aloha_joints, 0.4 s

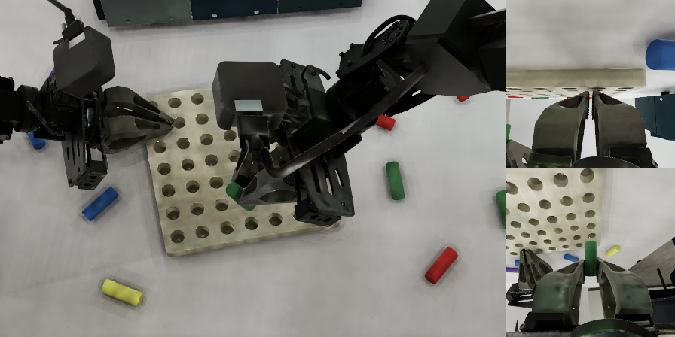R joints 29 19 33 60 42 -114, 259 13 91, -15 59 -79, -99 -13 9, 12. L joints -1 39 34 -92 55 159, 361 106 27, 17 -82 -55, 98 20 0, 2. Camera -1 5 702, 42 0 -91, 0 -100 0
[-0.022, 0.683, 0.589, -1.602, 0.961, 2.783, 0.03, 0.511, 0.338, 0.570, 1.050, 0.740, -1.996, 0.17]

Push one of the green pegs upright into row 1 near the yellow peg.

[-0.036, 0.698, 0.597, -1.604, 0.929, 2.781, 0.03, 0.550, 0.459, 0.590, 1.430, 0.805, -2.351, 0.00]
